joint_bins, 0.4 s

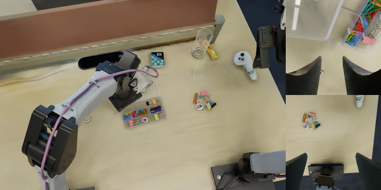R joints -12 86 110 -88 -4 -9, 272 -359 317, 44 -1 -90, -3 -100 0, 87. L joints -38 116 88 -55 2 26, 306 86 62, 7 -11 -99, -89 -45 -1, 37. Camera 3 43 868, 38 -6 -92, -16 -99 0

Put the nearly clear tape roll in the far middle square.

128 128 128 128 128 128 255 153 117 108 126 126 128 112
